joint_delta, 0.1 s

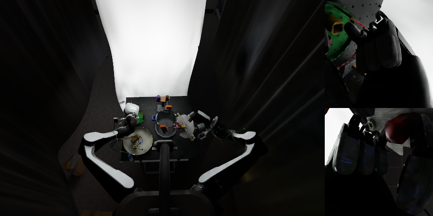R joints -61 -56 76 -17 80 37, 353 -139 215, -41 80 44, -90 -44 -5, 26, tips 39 97 69, 43 48 76, 23 76 1, 39 72 -12, 53 71 -25. L joints 39 -71 73 -65 -45 129, 543 215 22, 19 -24 -95, 97 -10 22, 28, tips 33 -100 76, 36 -49 83, 15 -76 10, 30 -76 -4, 44 -76 -15. Camera -127 35 1157, 54 -3 -84, -4 -100 1

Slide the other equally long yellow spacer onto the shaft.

R500500500500500500474t500500500i500500500 L504503502507500492497t500500500m500500500r500500500
